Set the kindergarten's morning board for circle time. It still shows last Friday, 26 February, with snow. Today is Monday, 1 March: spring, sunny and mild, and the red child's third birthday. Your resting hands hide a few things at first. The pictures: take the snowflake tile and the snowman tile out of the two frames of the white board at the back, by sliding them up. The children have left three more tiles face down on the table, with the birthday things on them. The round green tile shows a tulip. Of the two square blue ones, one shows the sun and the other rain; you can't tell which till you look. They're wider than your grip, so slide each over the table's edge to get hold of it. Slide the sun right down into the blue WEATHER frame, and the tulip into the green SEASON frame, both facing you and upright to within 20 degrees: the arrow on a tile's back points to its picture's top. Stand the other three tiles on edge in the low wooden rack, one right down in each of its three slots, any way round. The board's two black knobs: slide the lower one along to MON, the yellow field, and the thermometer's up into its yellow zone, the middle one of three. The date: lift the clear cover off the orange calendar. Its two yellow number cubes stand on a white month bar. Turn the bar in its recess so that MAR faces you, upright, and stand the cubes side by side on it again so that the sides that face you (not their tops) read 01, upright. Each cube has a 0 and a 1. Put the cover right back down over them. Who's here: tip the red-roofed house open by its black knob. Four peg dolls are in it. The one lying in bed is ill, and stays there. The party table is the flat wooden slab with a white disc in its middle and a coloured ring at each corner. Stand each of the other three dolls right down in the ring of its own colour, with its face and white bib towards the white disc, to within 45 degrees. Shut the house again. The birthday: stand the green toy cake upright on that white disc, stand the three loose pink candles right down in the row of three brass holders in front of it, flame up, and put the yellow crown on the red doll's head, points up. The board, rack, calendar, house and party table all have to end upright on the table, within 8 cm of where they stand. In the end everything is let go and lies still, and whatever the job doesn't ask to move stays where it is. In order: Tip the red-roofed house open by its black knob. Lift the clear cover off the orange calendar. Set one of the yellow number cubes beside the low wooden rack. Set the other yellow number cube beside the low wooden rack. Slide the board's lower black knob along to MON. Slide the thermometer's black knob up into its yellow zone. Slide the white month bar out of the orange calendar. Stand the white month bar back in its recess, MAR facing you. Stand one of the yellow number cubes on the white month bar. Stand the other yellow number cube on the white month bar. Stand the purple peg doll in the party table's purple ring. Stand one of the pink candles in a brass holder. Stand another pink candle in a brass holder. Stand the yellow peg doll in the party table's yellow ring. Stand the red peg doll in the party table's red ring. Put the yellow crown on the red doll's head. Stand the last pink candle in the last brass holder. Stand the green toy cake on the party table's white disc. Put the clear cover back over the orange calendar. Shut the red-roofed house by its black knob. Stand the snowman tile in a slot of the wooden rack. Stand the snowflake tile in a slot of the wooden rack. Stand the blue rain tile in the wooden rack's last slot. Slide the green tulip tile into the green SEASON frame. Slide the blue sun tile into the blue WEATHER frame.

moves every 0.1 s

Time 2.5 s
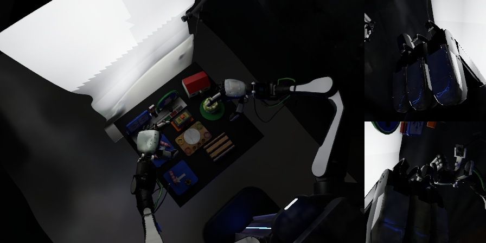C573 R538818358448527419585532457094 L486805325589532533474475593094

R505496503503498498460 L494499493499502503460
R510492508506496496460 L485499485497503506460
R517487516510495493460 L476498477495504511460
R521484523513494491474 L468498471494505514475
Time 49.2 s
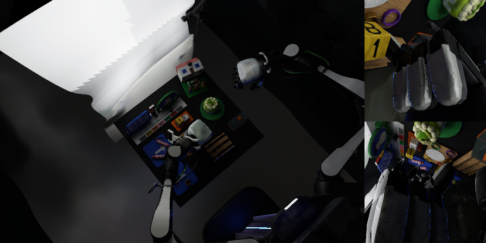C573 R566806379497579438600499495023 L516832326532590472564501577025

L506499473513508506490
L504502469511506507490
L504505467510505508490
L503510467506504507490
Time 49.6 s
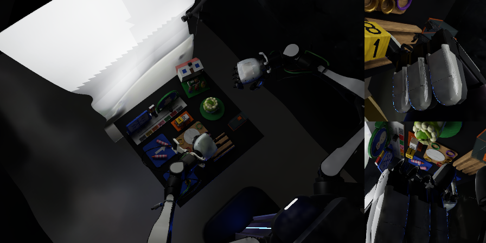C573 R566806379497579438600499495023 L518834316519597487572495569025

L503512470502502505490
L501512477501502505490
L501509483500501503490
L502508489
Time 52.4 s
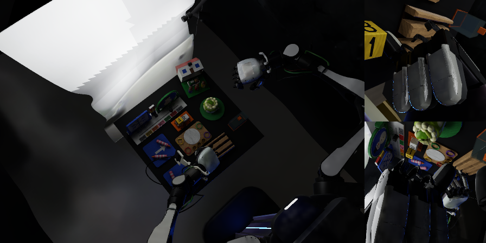C573 R566806379497579438600499495023 L519843307511599489575499566032

L497491499
L495479506502500501500
L494468514505500501500
L489468528508501500508
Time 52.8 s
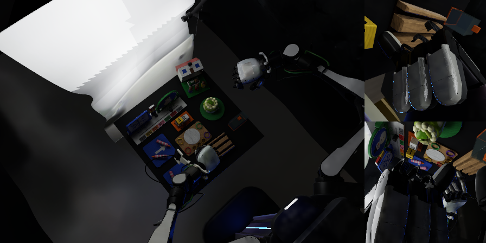C573 R566806379497579438600499495023 L519837308512599488575498566033

L486476536508502500508
L484481540508502500506
L490487529507501500505
L492488528505502500500
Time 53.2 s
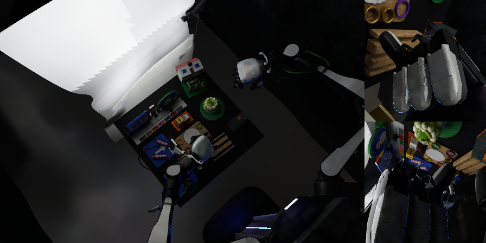C573 R566806379497579438600499495023 L513832318513599494575494566036

L488489532504502500500
L484486541506502500500
L489489530505502500500
L489489529503502500500
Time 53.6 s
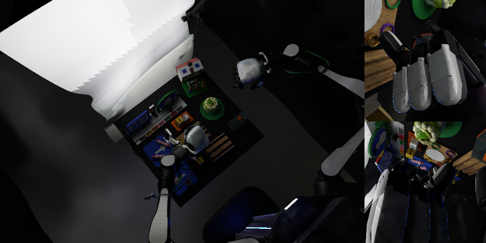C573 R566806379497579438600499495023 L508830329513599497576492564036

L487489533501503500500
L483487540502503501500
L488489531503502501500
L491492527501501501500
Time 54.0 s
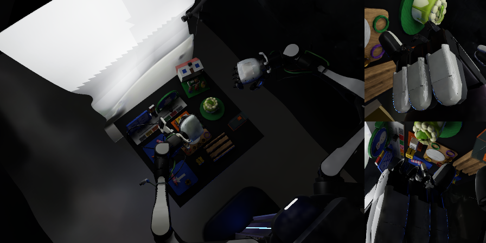C573 R566806379497579438600499495023 L503828339513599495577493563036

L490493524498501501500
L489493524
L490492522500501501500
L493494517
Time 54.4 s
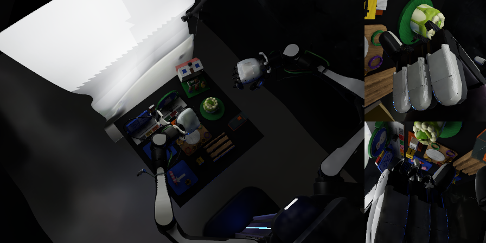C573 R566806379497579438600499495023 L499828345512599491577497564036

L495493515500501501500
L496494512
L496495511500501501500
L495497509499500501500
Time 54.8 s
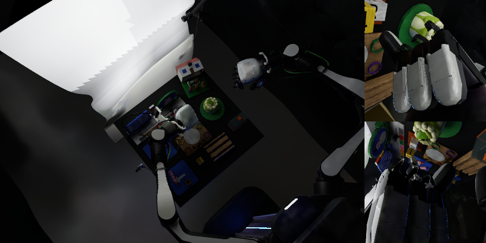C573 R566806379497579438600499495023 L497829348511599488577499564036

L495497510499500501500
L495497510499501501500
L497495508
L499494506
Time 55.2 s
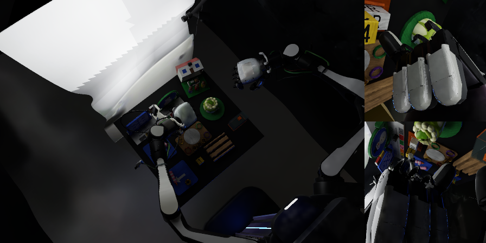C573 R566806379497579438600499495023 L496830350511598485577502564036

L500493504
L499493503
L499493503
L499493503
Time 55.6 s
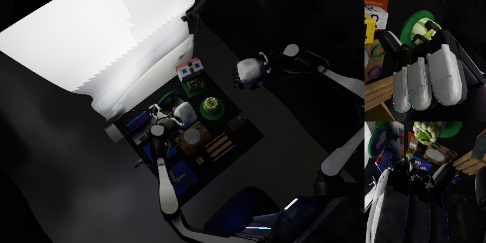C573 R566806379497579438600499495023 L496829350511598485577501564036

L499495502
L499498501
hold
hold
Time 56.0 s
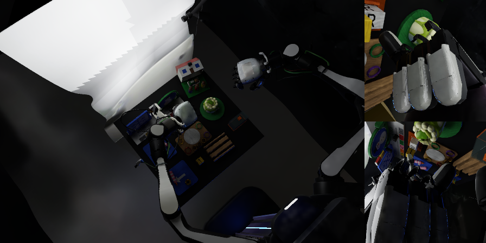C573 R566806379497579438600499495023 L496828351510598486577501563036

hold
L500506500
L500511500
L500510499
L501511499
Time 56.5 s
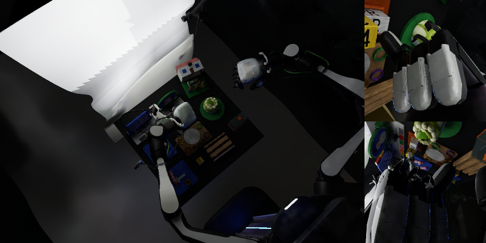C573 R566806379497579438600499495023 L495831351510599487577501564036

L501509500
L502510500
L502510499
L502509500
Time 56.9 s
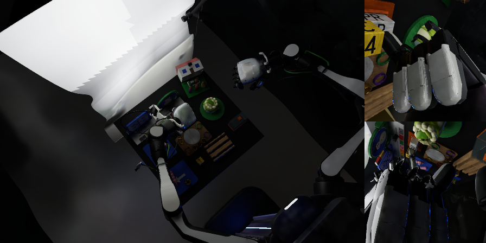C573 R566806379497579438600499495023 L495834351510599487577501564036

L502507500
L501506500
L502504500500500499475
L502503500500500499475
